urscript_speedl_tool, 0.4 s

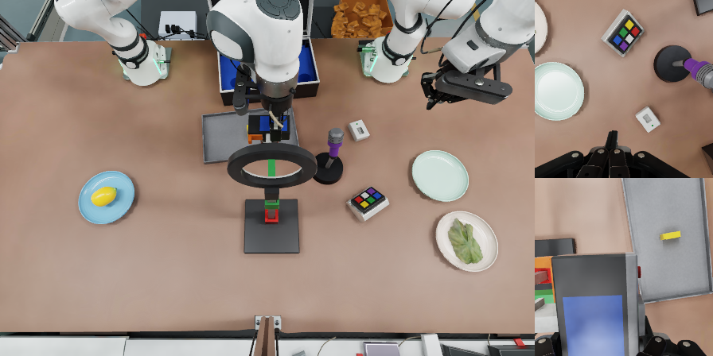R 16 640 370, 1 100 -4, 5 4 100, 73. L 410 574 397, 0 100 -1, -95 0 33, 0. Camera 943, -1 94 33, 100 1 0

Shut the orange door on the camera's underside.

speedl(in_tool([-0.001, -0.001, 0.023, 0.01, 0.02, 0.00]), a=5) # right
rq_move(163) # right
speedl(in_tool([-0.002, 0.000, -0.002, 0.00, 0.01, 0.01]), a=5) # left
rq_move(255) # left
